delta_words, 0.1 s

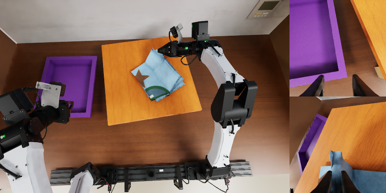R 75 605 468, -89 39 22, 45 74 50, 12. L -290 555 189, 9 77 63, 99 -1 -14, 33. Camera 794, 0 93 36, 100 0 0

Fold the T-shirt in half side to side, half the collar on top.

R right 3 down 39 near 4 tipnear 4 tipright 1 open 15 L open 1
